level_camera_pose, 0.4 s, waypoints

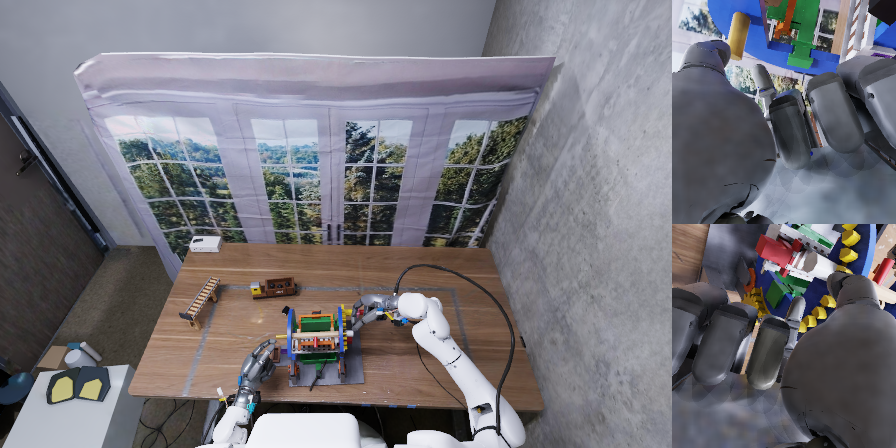R 48 1074 583, -45 78 -43, 1 -48 -88, 28, tips -72 -142 226, -70 -179 227, -35 -148 128, -15 -150 123, 1 -156 117. L -223 1118 538, 78 -43 46, -8 65 75, 26, tips -57 153 219, -56 185 220, -27 155 120, -5 155 118, 13 161 109. Camera 1312, -1 71 70, 100 1 0
R512768396455578457501452412028t500500500i500500500m500500500r500500500l500500500 L444779385578457546492565575026t500500500i500500500m500500500r500500500l500500500

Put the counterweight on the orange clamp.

R523768401454585475502473404030 L430782389588469536487559580048t496491502i496511502
